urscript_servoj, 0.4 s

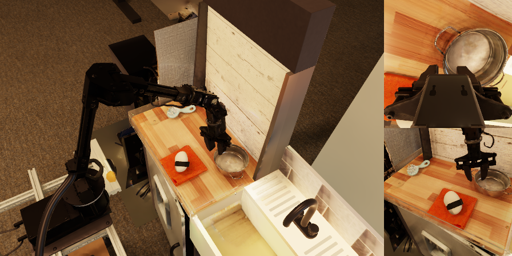R joints -1 22 13 -14 53 -15, 351 -41 50, 6 -18 -98, 35 -92 19, 26. Camera -3 -488 748, 35 57 -74, 85 -52 0
servoj([-0.0208, 0.3758, 0.2345, -0.2387, 0.9221, -0.2694])
rq_move(136)

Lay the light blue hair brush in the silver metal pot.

servoj([0.2151, 0.3711, 0.0816, -0.1328, 1.1248, 0.1086])
rq_move(104)
